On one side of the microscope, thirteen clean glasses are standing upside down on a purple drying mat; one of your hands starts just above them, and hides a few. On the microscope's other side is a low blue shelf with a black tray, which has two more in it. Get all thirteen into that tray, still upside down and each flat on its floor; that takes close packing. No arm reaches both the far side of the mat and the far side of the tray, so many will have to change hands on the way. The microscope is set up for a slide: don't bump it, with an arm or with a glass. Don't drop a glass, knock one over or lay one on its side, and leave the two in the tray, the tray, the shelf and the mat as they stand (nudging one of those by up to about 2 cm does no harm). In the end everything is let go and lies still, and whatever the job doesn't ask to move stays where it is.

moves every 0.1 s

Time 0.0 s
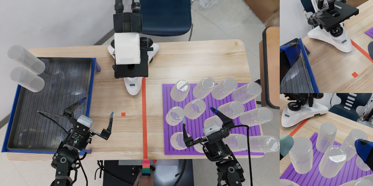C572 R544662282469526591591482537099e564630182 L458653288540522589586523455100e436641188

R498502501497502504483 L498500500498499497500
R495504501494503508483 L496501500496498494500
R487512504487505509490 L490502500490496489500
R479517507482507508500 L484503500486494486500
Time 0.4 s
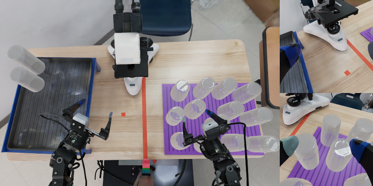C572 R542667282472538588595495532083e562633183 L456654288540526588590507457100e434640189

R474518509479505502500 L472500501482496496500
R472517510479501496500 L463499502479499506500e461483516
R476512510483500495500 L461495503482500512500e457479520
R479509509485500496500 L466496502483500512500
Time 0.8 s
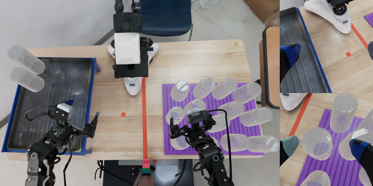C572 R533675284478564574596500528083e560640192 L444655287537552577591499458100e424635194

R486507506490500497500 L476497501488500508500
R490502505495499498500 L482496502493500505500
R496502502497499499500 L490499501496500502500
R499500502 L494499502
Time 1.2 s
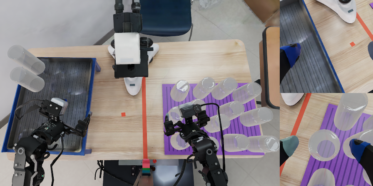C572 R529676286479569569596500529083e558644198 L439654287534561571590500457100e418631197

L497499502
L497499501
L497499501
L498500501
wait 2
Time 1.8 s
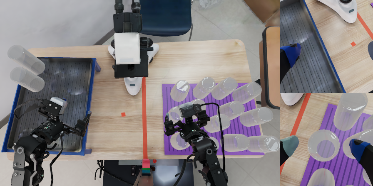C572 R529676286479569569596500529083e558644198 L439654288534562571590500457100e418631197

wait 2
R500507500
R501513500
R500522499
R499527499
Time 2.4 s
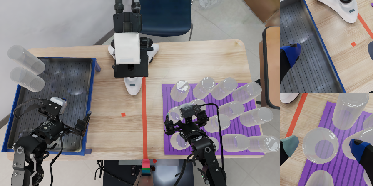C572 R530681286480569569596500529083e558644198 L439654288534562571590500457100e418631198

R498522498
R498515498
R499506499
R499503498
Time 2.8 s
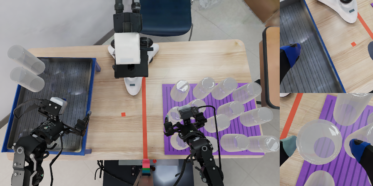C572 R530687286480570568596500529083e557644198 L439654288534562571591500457100e418631198

hold
hold
hold
hold
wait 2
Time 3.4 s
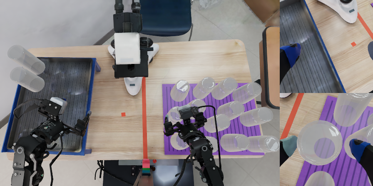C572 R530686286479570569596500529083e557644198 L439654288534562571591500457100e418631198

R499500500500500500462
R499499500500500500462
R499499500500500500476
R500500500500501500487
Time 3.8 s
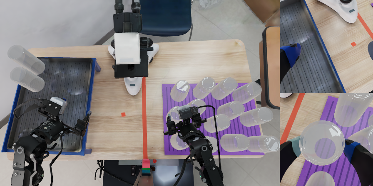C572 R529686286479570569596500529060e557645198 L439654288534562571591500457100e418631198

R497494501500499500487
R493487502500496500487
R473479505501490500490
R456473510502485500490
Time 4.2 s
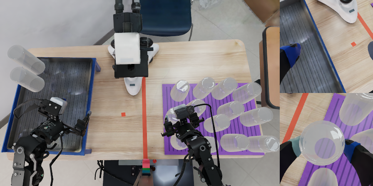C572 R524684285475573564593500536060e556646200 L439654288534562571591500457100e418631198

R437476515504481502490
R428485515504480502490
R424494511502479502490
R425496510501480501490
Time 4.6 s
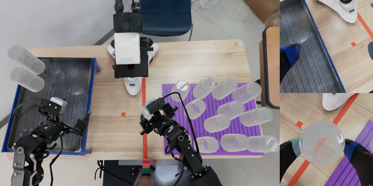C572 R497681289458572555580501560060e549650213 L439654288534562571591500457100e418631198

R437498509502485501490
R446499508502490502490
R465501505501494501490
R477500505502497501490e498498518
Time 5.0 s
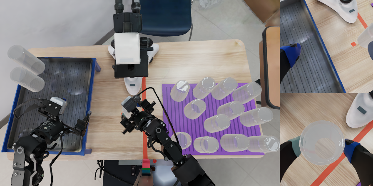C572 R479683290451572549572501570060e540652222 L439654288534562571591500457100e418631198

R488497505e504498513
R495495504
R499496503
R499495504
R499495504
R499495504
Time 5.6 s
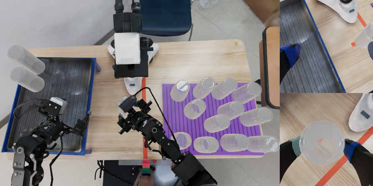C572 R477683290450571549570500571060e540652224 L439654288533562571591500457100e418631198

R499495503
R499497502
R499498501
hold
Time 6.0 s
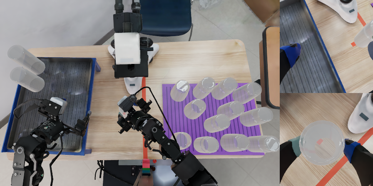C572 R477682291450571550571500571060e540651224 L439654288533562571591500457100e418631198

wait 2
R500504500
R500509499
R501515498
R502517498e507499503
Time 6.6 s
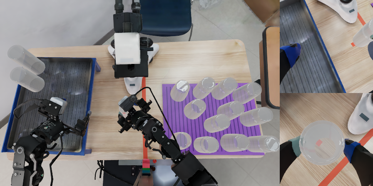C572 R477684291449569551571500570060e541651224 L439654288533562571591500457100e418631198

R502515497e508498505
R501510499
R500504500
R501503499
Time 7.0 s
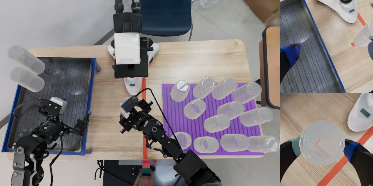C572 R478687291450570551571499570060e543651226 L439654288533562571591500457100e418631198

R501502498
R500502498
R500502498
R500502498
R500502498
R500502499
R500502499
R501502499
R500502499
R500502499
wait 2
R500500499500500500525 L500500500500500500483
R500500499500500500525 L500499500500500500483
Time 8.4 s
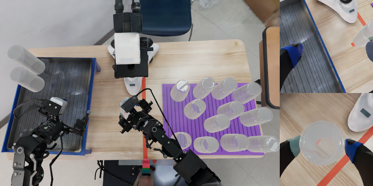C572 R477687291450570551571499570073e543651225 L439654288533562571591500458089e418631198

R503496496500498499518 L503501500500500500489
R507493493500497499500 L506504500
R517485490498498499500 L515508501
R528482488497499498500e527495496 L523511502500502500500
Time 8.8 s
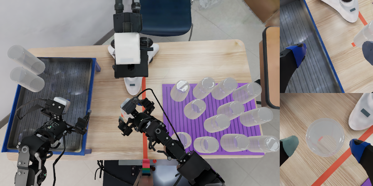C572 R480683288448571548568500573083e546650225 L441657288532563571591501458083e418632198

R542483501497506497500e527494497 L534516502499503500500
R552487514497512495500 L540519503499503500500
R558492527497519495500 L546521503499504499500
R560496534496522496500 L546521504498503499500
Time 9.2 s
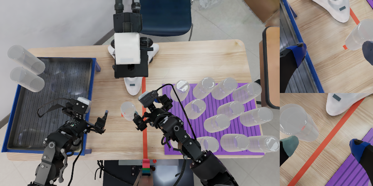C572 R496679292458575551578500563083e554649224 L453664290533564569590502456083e421637202

R562498536497524497500 L546520504498503499500
R564497538498525497500 L545520503497502500500
R561498535498525498500 L540519502497501500500
R559497534499525499500 L536516502497501500500
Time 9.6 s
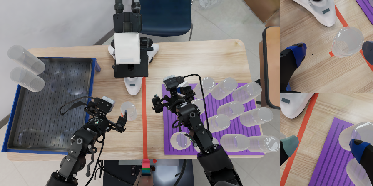C572 R522678307481579559595500531083e556647228 L472673291534567566589501454083e429645209

R550497527499521500500 L527513502
R542497522500517500500 L523511502498501500500
R529498515500511499500 L515508501
R520499510500507499500 L511505500
